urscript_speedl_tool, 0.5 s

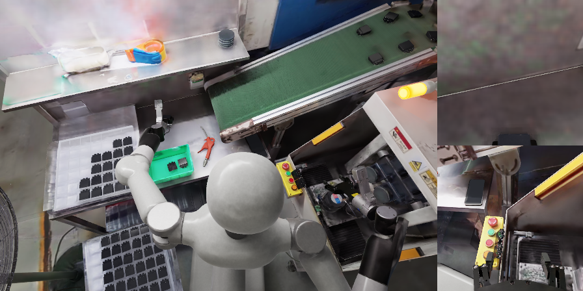R 493 981 344, -25 58 77, 95 -2 32, 69. L -329 1207 829, -3 60 80, 100 0 3, 48. Camera 1224, -1 88 47, 100 1 0

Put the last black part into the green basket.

speedl(in_tool([0.000, 0.000, 0.000, 0.00, 0.00, 0.00]), a=5) # right
rq_move(0) # right
speedl(in_tool([0.021, 0.002, -0.137, -0.17, -0.08, 0.21]), a=5) # left
rq_move(240) # left
